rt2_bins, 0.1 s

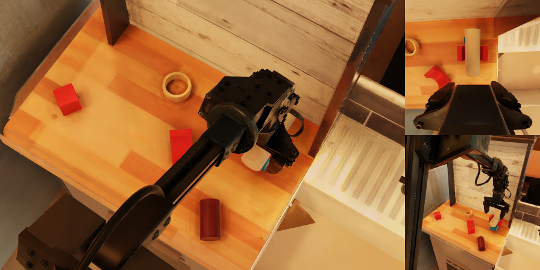R 362 -1 117, 2 2 -100, -1 -100 -2, 56. Camera 98 -105 844, 31 21 -93, 56 -83 0

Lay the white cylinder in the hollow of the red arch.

0 124 128 130 128 128 128 0
